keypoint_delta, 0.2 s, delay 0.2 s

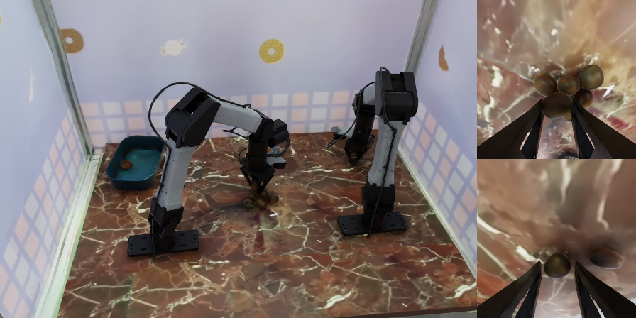R 420 922 1125, -1 100 -3, 63 3 78, 49. L 58 899 961, -1 100 0, 59 0 -81, 42. Camera 944, 0 63 77, 100 0 0

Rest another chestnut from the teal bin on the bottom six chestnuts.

R498502499503501500502500501 L499505499495499502501500494
